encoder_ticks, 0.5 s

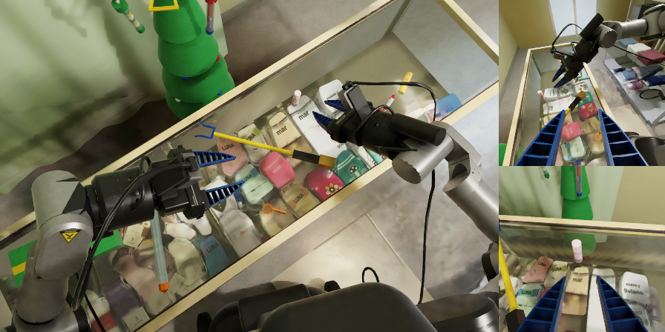R joints -14 -59 13 -110 -59 41 -90, 492 -241 81, 71 39 -59, 46 -89 -3, 40. L joints -36 50 -3 -120 -75 -72 -57, 339 23 294, 8 -92 -38, -100 -9 0, 44. Camera 186 31 910, 25 -6 -97, -25 -97 0
1894,1378,2192,793,1374,2515,1022,40,1638,2614,2015,682,1196,1233,1399,44

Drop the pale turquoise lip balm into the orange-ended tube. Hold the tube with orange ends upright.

1791,1206,2150,736,1212,2801,1128,40,1638,2614,2015,682,1196,1233,1399,45
